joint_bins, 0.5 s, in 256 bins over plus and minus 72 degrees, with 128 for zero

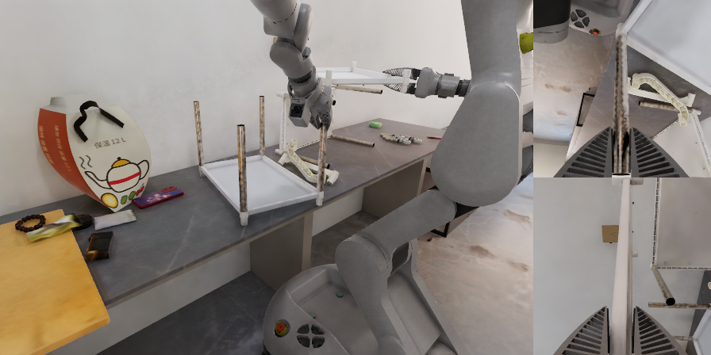R joints -128 -18 35 -114 114 -39 31, 366 -345 389, 94 32 9, 8 3 -100, 29. L joints 96 86 3 -143 126 -26 16, 325 48 278, 26 -70 -67, 93 36 -1, 19. Camera -281 782 503, 70 -59 -39, -65 -76 0

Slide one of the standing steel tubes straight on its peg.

128 128 128 128 128 128 128 0 118 116 132 130 135 118 137 27
